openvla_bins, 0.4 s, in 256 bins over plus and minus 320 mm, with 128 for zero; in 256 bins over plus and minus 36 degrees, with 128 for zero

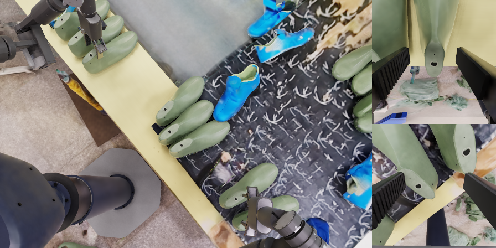R 188 273 899, -6 21 98, -10 97 -21, 75. L -340 -275 1039, -21 36 91, 65 75 -15, 61. Camera 1060, 0 -20 -98

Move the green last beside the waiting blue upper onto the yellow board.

128 128 128 128 128 128 255 128 126 125 128 128 128 210
